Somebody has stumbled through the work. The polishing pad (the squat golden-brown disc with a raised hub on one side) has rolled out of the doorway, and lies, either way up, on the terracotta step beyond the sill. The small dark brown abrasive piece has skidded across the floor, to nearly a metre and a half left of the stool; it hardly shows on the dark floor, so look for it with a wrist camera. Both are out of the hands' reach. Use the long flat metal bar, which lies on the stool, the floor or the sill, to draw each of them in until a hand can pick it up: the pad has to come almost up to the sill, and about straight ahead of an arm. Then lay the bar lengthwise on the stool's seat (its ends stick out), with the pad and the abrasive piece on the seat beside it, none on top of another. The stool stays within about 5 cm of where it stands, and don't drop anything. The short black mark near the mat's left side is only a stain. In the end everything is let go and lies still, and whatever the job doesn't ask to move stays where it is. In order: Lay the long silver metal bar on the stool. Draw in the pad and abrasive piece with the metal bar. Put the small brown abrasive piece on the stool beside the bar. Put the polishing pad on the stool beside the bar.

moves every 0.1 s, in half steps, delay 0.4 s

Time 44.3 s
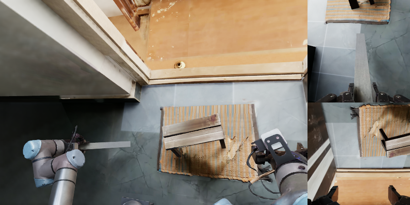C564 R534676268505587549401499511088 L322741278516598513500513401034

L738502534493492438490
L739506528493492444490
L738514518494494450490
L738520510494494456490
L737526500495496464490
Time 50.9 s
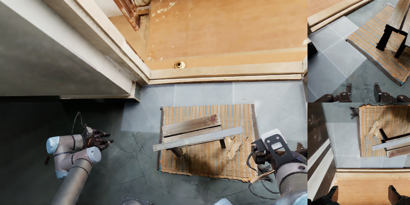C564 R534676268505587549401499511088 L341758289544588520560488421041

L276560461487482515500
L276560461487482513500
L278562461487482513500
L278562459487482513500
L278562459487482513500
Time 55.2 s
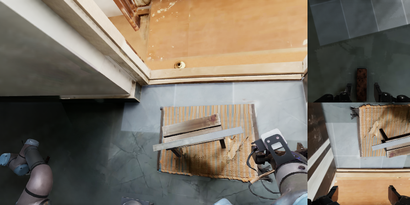C564 R534676268505587549401499511088 L164821261500600500594499465041

L498504502
hold
hold
L500500502500500500460
L500498500500500500460
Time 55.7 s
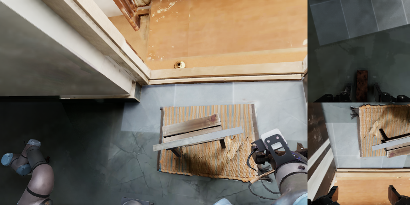C564 R534676268505587549401499511088 L164824261501600500594499465041

L502498500500500500460
hold
L502498500500500500471
L502498500500500500481
L502498500500500500481
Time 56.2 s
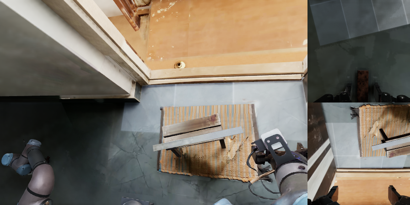C564 R534676268505587549401499511088 L163825261500600500594500465041

L502498500500500500481
hold
hold
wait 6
L506482499
L510468499
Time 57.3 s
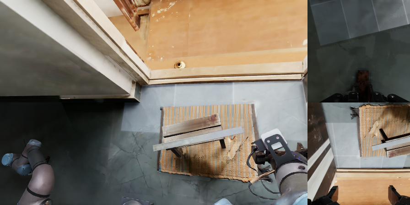C564 R534676268505587549401499511088 L163825261500600500594500465019

L522432500
L532398501
L575378510500506500490
L614370518500510500490
L657386531500516500490
L688402538500518500490
L707418545500522500490
L719430546500522500490
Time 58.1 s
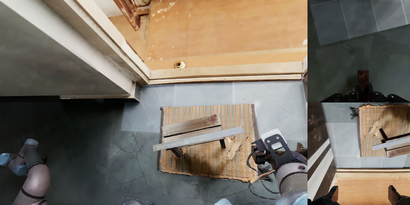C564 R534676268505587549401499511088 L168815262501600500593499464019

L723434547500524500490
L725438549500524500490
L727440549502524500490
L727440549502524500490
L727440549502524502490
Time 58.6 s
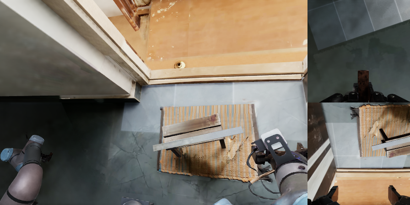C564 R534676268505587549401499511088 L195801268501600499590499456019

L727440549500524500490
L727440549500524500490
L727442547500524500490
L727442547500524500490
L725442547500524500490
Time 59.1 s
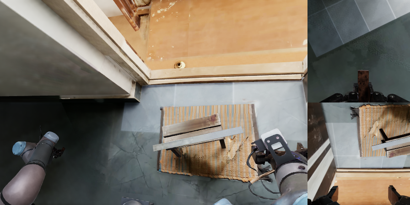C564 R534676268505587549401499511088 L229792275501600500583499445019

L725442547500524500490
L725442547500524500490
L725442547502524500490
L727444547502524500490
L727444547502524500490
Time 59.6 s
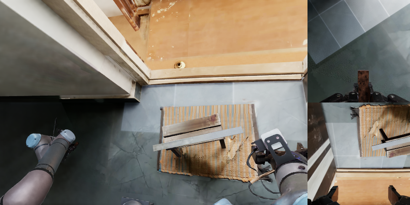C564 R534676268505587549401499511088 L263784283501600499576499435019

L727444545500524500490
L727444545500524500490
L727444545500524500490
L727444545500524500490
L727444545500524500490
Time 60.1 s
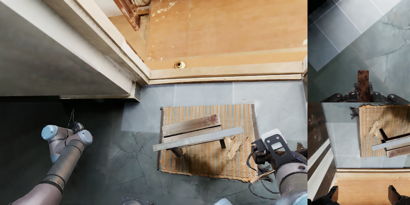C564 R534676268505587549401499511088 L296775291500600500567500426019

L725444545500524500490
L724444543500524500490
L726446541500524500490
L726446541500524500490
L728450539500524500490
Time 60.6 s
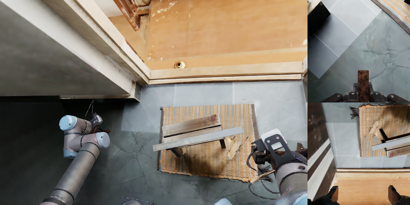C564 R534676268505587549401499511088 L330767299500600500557500418019

L730452535500524500490
L731458530500522500490
L733462526500522500490
L734470518500522500490
L736476512500522500490
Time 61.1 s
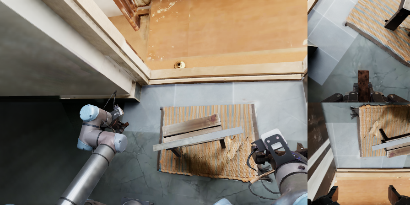C564 R534676268505587549401499511088 L364759306500600500547499411019

L737482504500522500490
L737488498500522500490
L736496490500520500490
L735502484500520500490
L735506480500520500490
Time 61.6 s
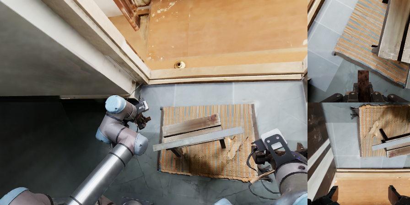C564 R534676268505587549401499511088 L395754310500600500537500407019

L737510476500520500490
L733520474500520500490
L730528472500518500490
L685560476500514500490
L641588480500512500490
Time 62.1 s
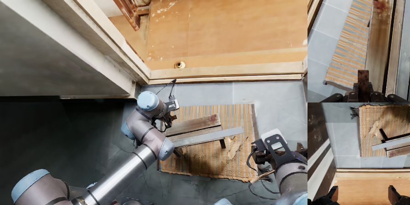C564 R534676268505587549401499511088 L435754310500600500526500403019

L589592486500508500490
L551590492
L528564496
L512542497
L504524496
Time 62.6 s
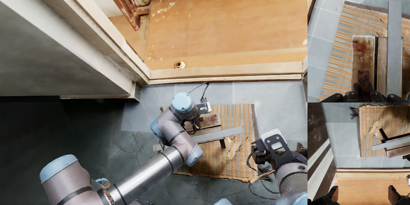C564 R534676268505587549401499511088 L465760306500600500517500402019

L502512496
L500506496
hold
hold
hold
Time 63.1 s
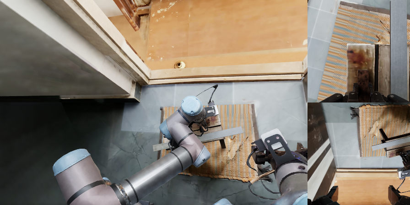C564 R534676268505587549401499511088 L470769306500600500516500401019

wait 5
L500502502
L500508502
L500512502
L500518502
L500524500
L498526500
L498520500500500500521
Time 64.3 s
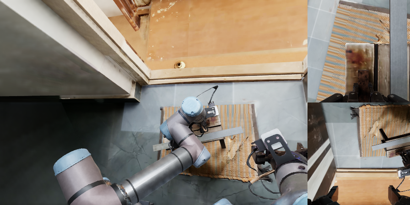C564 R534676268505587549401499511088 L470770306500600500516500401019

L498512500500500500521
L498506500500500500521
L498502500500500500521
L500502500500500500516
hold
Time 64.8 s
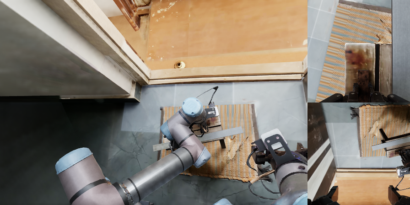C564 R534676268505587549401499511088 L470773306500600500516500401019

hold
hold
L500486500
L498472500
L498436502
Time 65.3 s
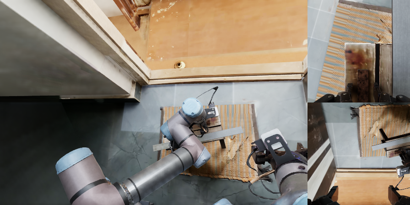C564 R534676268505587549401499511088 L470773306501600500516500401039

L499402506500502500500
L481398538504522504520
L466400571509542507520
L447430605513564511520
L435458628515578513520
L428480643515588515507
L424498649515592517500
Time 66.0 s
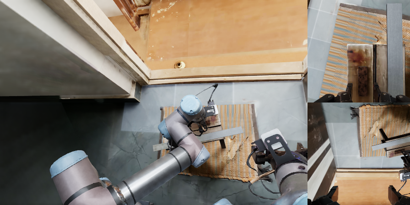C564 R534676268505587549401499511088 L469764307500600500513500401040

L423506653517594517500
L423510655517594517500
L421512657517594517500
L421514659517596517500
L422518665517596517500
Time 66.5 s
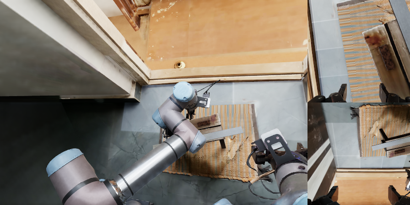C564 R534676268505587549401499511088 L461757323496600508478507403060

L422524671517596517500
L423534681517594517500
L424542691517592517500
L426554697517588517500
L431564703515582515500
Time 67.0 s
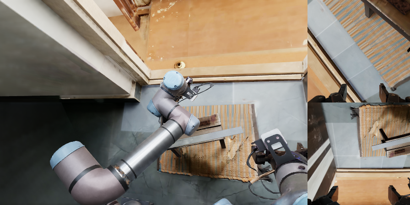C564 R534676268505587549401499511088 L449759349495598521429511430060

L437574704515574513500
L443584704513568513500
L449592703511560511500
L453598703511556509500
L455602701509552509500
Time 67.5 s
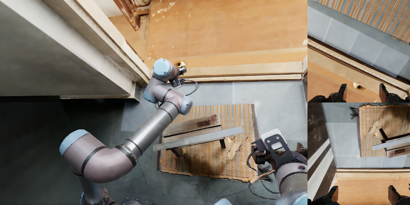C564 R534676268505587549401499511088 L438766377499595531405509471060

L457606698509548507500
L461626678507542507500
L465644658506536505500
L474654615504526504500
L482658576502518504500
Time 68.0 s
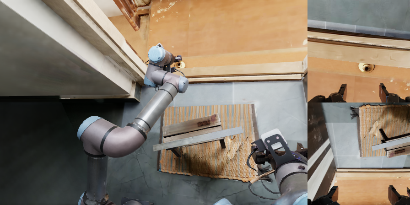C564 R534676268505587549401499511088 L432778405504593536400504501060

L488636543502510502500
L492612523
L495576512
L497546506
L496526502
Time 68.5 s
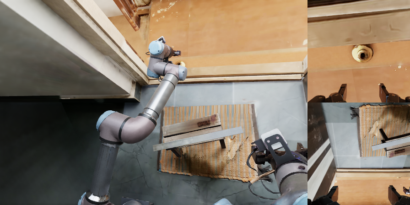C564 R534676268505587549401499511088 L428800430509592538402501520060

L498514502
L498508500
L498506500
L498504500
L498504500
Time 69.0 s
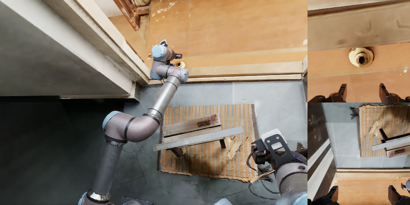C564 R534676268505587549401499511088 L427811432509592538402500522060

L498504500
L498504500
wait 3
L498512500
L498524500
L500554500
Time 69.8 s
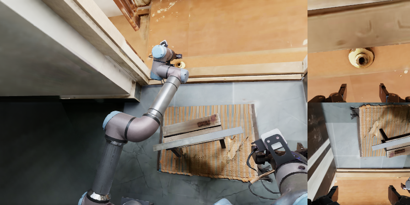C564 R534676268505587549401499511088 L427812432509592538402500522060

L500580502
L500596502498500500500
L500604502
L500590500
L500574498
L500558498
L500546498
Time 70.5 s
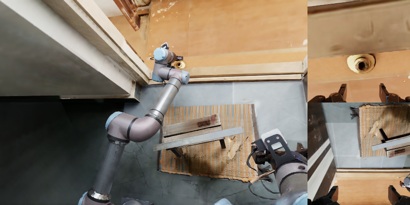C564 R534676268505587549401499511088 L427819432509592538402500522060

L500540500
L500536500
L500534500
L500534500
L500532500
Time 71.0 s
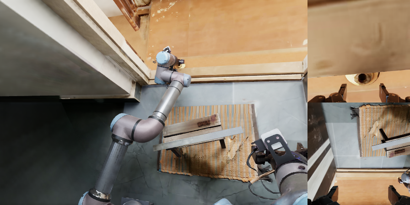C564 R534676268505587549401499511088 L427831432509592537402500522060

L500532500
L500524500
L500516498
L500510498
L500504498
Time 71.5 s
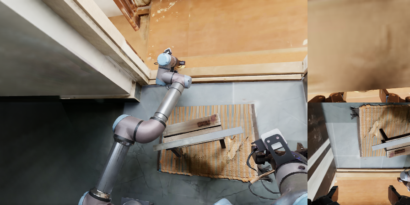C564 R534676268505587549401499511088 L427836432509592537402500522060

L500502500
L500502500500500500460
L500502500500500500460
L502500500500500500460
hold
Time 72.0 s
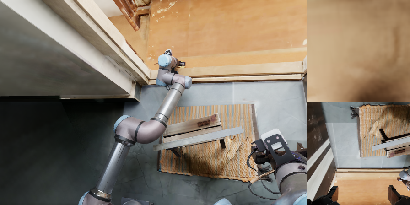C564 R534676268505587549401499511088 L427839432509592537402500522060

L500500500500500500460
L500500498500500500460
L500500498500500500460
L500500498500500500460
L500500498
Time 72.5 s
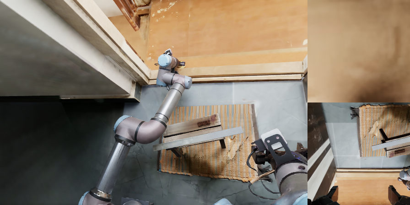C564 R534676268505587549401499511088 L427839432509592537402500522041

hold
hold
hold
hold
hold
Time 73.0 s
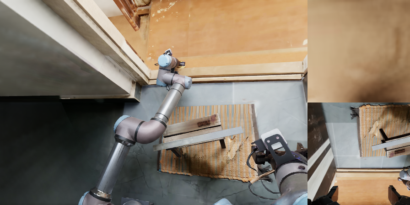C564 R534676268505587549401499511088 L427839432509592538402501522040

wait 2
L500486500
L500470500
L500434500
L500398500
L502352502
L502318502
L502294496
L501278490
L504284453
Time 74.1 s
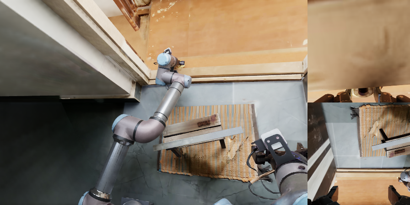C564 R534676268505587549401499511088 L427833432509592537402500522040

L507294419
L511320375
L513342342
L513360318
L513372304
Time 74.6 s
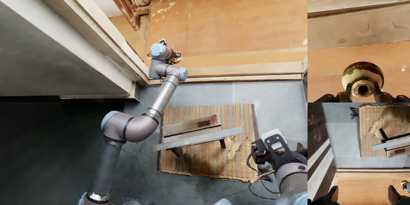C564 R534676268505587549401499511088 L427807431509592537402500522040

L513378298
L513382294
L514388292
L514394290
L516404286
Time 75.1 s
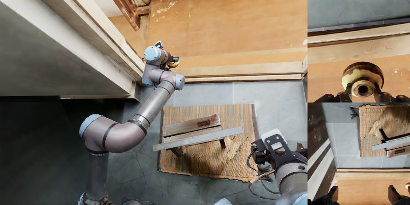C564 R534676268505587549401499511088 L429781408509592537402501522040

L516410284
L517422280
L517432276
L519446274
L519458272
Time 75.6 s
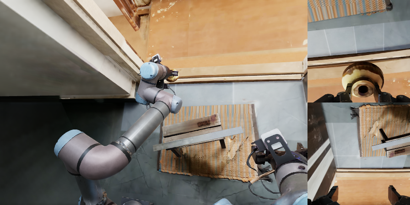C564 R534676268505587549401499511088 L431765377509592537402501522040

L518472270
L518482270
L519494272
L519502274
L516532310
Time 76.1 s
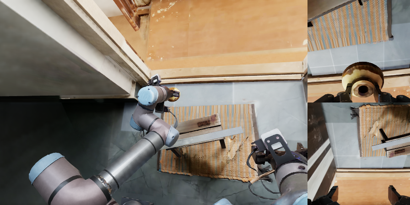C564 R534676268505587549401499511088 L434755343509592537402500522040

L511560347
L505572399
L503574440
L501554468
L501538484
